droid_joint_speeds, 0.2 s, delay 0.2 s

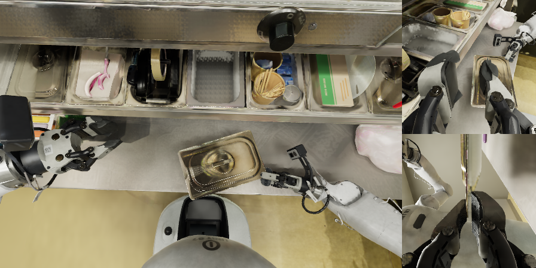R joints 23 -5 -62 -110 70 -44 45, 281 -178 99, 22 97 1, 0 1 -100, 5. L joints 123 -16 -153 -127 -24 -38 -35, 328 190 405, 38 -92 -11, -92 -39 3, 21. Camera 239 24 762, 26 1 -97, 3 -100 0

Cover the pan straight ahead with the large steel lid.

[0.00, 0.00, 0.00, 0.00, 0.00, 0.00, 0.00, 1.00, 0.63, 0.84, -0.32, -0.01, 0.15, 0.51, 0.30, 0.81]
